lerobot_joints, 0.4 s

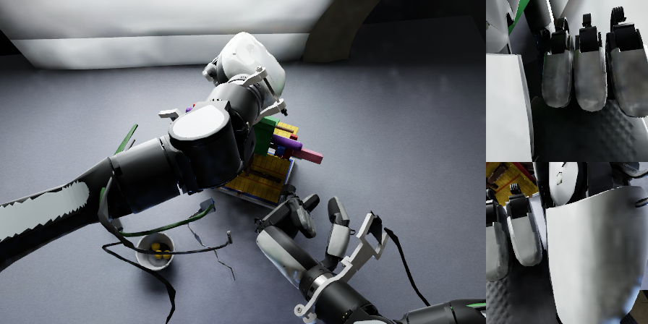R joints -47 -73 26 -112 -55 -54, 357 -100 125, 75 -50 -44, -40 -86 31, 14, tips 23 93 79, 27 57 84, 23 74 8, 40 72 -2, 58 70 -13. L joints 2 -79 55 59 51 25, 482 51 212, 3 0 -100, 90 -43 2, 11, tips 34 -90 67, 35 -58 74, 15 -76 6, 30 -74 -6, 46 -72 -18. Camera 166 40 744, 40 -2 -92, -6 -100 0
{"right_j1.pos": -46.7, "right_j2.pos": -72.8, "right_j3.pos": 25.9, "right_j4.pos": -111.8, "right_j5.pos": -55.2, "right_j6.pos": -54.0, "right_grip.pos": 14, "right_thumb_x.pos": 22.8, "right_thumb_y.pos": 93.1, "right_thumb_z.pos": 78.8, "right_index_x.pos": 27.2, "right_index_y.pos": 56.8, "right_index_z.pos": 83.6, "right_middle_x.pos": 23.1, "right_middle_y.pos": 74.4, "right_middle_z.pos": 8.0, "right_ring_x.pos": 40.5, "right_ring_y.pos": 72.0, "right_ring_z.pos": -2.3, "right_little_x.pos": 57.7, "right_little_y.pos": 69.7, "right_little_z.pos": -13.0, "left_j1.pos": 2.3, "left_j2.pos": -78.9, "left_j3.pos": 55.1, "left_j4.pos": 58.9, "left_j5.pos": 50.9, "left_j6.pos": 25.2, "left_grip.pos": 11, "left_thumb_x.pos": 34.4, "left_thumb_y.pos": -90.0, "left_thumb_z.pos": 67.5, "left_index_x.pos": 35.4, "left_index_y.pos": -57.7, "left_index_z.pos": 73.6, "left_middle_x.pos": 15.0, "left_middle_y.pos": -75.9, "left_middle_z.pos": 5.8, "left_ring_x.pos": 30.1, "left_ring_y.pos": -74.2, "left_ring_z.pos": -5.6, "left_little_x.pos": 45.5, "left_little_y.pos": -72.4, "left_little_z.pos": -17.9}

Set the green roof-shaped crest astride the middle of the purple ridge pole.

{"right_j1.pos": -46.7, "right_j2.pos": -72.8, "right_j3.pos": 25.9, "right_j4.pos": -111.8, "right_j5.pos": -55.2, "right_j6.pos": -54.0, "right_grip.pos": 20, "right_thumb_x.pos": 22.8, "right_thumb_y.pos": 92.8, "right_thumb_z.pos": 78.7, "right_index_x.pos": 27.3, "right_index_y.pos": 57.5, "right_index_z.pos": 83.2, "right_middle_x.pos": 23.1, "right_middle_y.pos": 74.4, "right_middle_z.pos": 8.0, "right_ring_x.pos": 40.5, "right_ring_y.pos": 72.0, "right_ring_z.pos": -2.4, "right_little_x.pos": 57.7, "right_little_y.pos": 69.6, "right_little_z.pos": -13.0, "left_j1.pos": 4.1, "left_j2.pos": -78.6, "left_j3.pos": 55.4, "left_j4.pos": 60.5, "left_j5.pos": 49.6, "left_j6.pos": 23.8, "left_grip.pos": 0, "left_thumb_x.pos": 34.4, "left_thumb_y.pos": -90.1, "left_thumb_z.pos": 67.5, "left_index_x.pos": 35.4, "left_index_y.pos": -57.6, "left_index_z.pos": 73.6, "left_middle_x.pos": 14.9, "left_middle_y.pos": -75.9, "left_middle_z.pos": 5.7, "left_ring_x.pos": 30.1, "left_ring_y.pos": -74.2, "left_ring_z.pos": -5.6, "left_little_x.pos": 45.5, "left_little_y.pos": -72.4, "left_little_z.pos": -17.9}
